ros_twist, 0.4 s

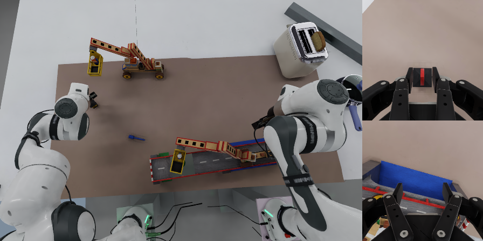R 461 -220 237, 0 0 -100, 38 -93 0, 67. L 659 620 83, 42 28 -86, 57 -82 0, 34. Camera 324 140 934, 23 -2 -97, -5 -100 1

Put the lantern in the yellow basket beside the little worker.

right_twist: {linear: {x: 0.000, y: 0.000, z: 0.000}, angular: {x: 0.00, y: 0.00, z: 0.00}}
right_gripper: {position: 0.068}
left_twist: {linear: {x: 0.003, y: 0.001, z: -0.002}, angular: {x: 0.00, y: 0.00, z: 0.00}}
left_gripper: {position: 0.000}
